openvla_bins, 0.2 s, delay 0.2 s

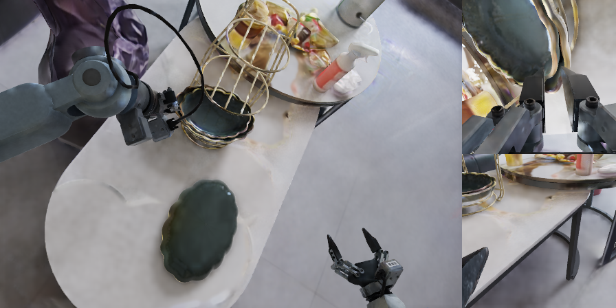R 269 182 854, -29 -78 56, 92 -6 38, 101. L -130 -105 857, 26 -1 96, -91 33 25, 14. Camera 842, 35 -37 -86

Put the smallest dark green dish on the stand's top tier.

128 128 128 128 128 128 255 129 125 136 130 133 143 35
